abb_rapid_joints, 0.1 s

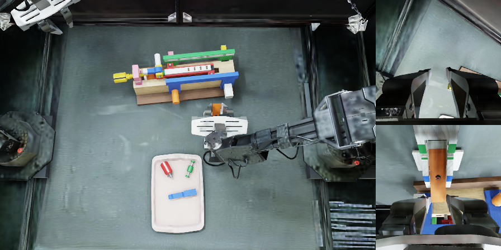R joints 7 18 27 -51 64 -50, 113 -113 65, 71 -1 -70, 1 100 0, 24. L joints 58 -9 14 1 79 -63, 274 296 228, 9 -5 -99, 50 -86 9, 22. Camera -180 -17 993, 25 -1 -97, 1 -100 1
T_ROB_R: MoveAbsJ [6.6,17.8,27.2,-51.2,63.8,-50.2], vmax, fine, tool0;
T_ROB_R: g_MoveTo 23.5;
T_ROB_L: MoveAbsJ [58.3,-9.3,14.0,0.5,79.1,-62.8], vmax, fine, tool0;
T_ROB_L: g_MoveTo 21.8;

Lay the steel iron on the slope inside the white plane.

T_ROB_R: MoveAbsJ [6.2,16.5,27.4,-51.2,63.4,-50.6], vmax, fine, tool0;
T_ROB_R: g_MoveTo 0.0;
T_ROB_L: g_MoveTo 21.7;
